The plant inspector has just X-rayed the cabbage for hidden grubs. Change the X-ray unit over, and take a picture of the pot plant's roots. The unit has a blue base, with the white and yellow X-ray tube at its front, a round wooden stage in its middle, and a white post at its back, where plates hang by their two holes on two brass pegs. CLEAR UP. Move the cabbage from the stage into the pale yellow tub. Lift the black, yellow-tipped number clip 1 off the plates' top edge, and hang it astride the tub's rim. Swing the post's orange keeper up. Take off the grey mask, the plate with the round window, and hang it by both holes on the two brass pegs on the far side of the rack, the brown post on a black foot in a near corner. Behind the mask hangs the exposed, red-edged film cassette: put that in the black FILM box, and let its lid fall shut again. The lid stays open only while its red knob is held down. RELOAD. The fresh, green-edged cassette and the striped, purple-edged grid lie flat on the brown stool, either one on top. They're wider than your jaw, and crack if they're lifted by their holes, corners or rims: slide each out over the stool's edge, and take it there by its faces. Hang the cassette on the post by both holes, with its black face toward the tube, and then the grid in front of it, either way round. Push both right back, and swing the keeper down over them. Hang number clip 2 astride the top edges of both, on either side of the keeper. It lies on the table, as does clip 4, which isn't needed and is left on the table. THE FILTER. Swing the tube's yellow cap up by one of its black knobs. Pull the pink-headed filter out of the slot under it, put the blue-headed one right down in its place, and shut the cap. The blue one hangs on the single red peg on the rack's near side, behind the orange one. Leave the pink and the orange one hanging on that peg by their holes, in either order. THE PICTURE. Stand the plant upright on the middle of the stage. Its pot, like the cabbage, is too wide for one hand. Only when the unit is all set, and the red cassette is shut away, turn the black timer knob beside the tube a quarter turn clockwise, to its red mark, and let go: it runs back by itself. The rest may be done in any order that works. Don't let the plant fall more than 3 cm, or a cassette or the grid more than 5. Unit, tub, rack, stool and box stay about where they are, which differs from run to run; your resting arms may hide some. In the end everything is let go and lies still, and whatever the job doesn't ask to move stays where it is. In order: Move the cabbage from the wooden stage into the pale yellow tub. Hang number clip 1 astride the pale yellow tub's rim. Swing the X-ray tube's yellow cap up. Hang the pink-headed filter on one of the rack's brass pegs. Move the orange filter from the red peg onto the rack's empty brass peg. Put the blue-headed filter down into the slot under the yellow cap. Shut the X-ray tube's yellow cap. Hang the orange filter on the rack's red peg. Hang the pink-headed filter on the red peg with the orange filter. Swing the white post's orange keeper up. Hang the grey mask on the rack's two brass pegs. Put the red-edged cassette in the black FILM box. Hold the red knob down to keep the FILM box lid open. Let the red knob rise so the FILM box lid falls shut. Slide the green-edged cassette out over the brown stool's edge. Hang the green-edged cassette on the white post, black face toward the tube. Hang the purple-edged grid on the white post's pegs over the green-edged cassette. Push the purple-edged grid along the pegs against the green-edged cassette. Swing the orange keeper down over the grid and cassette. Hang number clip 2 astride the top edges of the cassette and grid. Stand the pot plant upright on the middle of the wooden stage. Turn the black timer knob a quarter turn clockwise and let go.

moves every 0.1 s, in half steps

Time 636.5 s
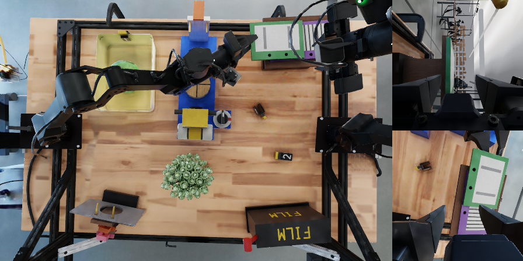C588 R571631295479596518480478595047 L539650315588501548501400500050

L510500504
L510502504501500501495
L510502504501500501495
L508504506
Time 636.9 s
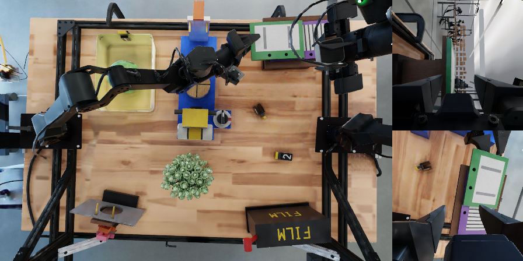C588 R571631295479596518480478595047 L541651316588501548501400500046

L507502504
L507502504
L507502504
L507502504
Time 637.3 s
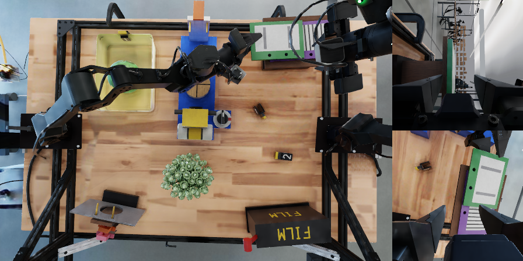C588 R571631295479596518480478595047 L543651317588501548501400500045

L506502503
L504506502500500500489
L503508500500500500489
L501506501500500500493
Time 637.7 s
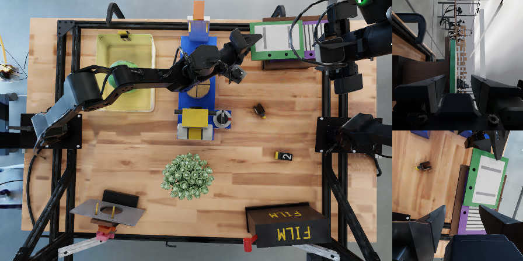C588 R571631295479596518480478595047 L543652317588501548501400500036

L503506500
L503508503
L503508503
L501506501
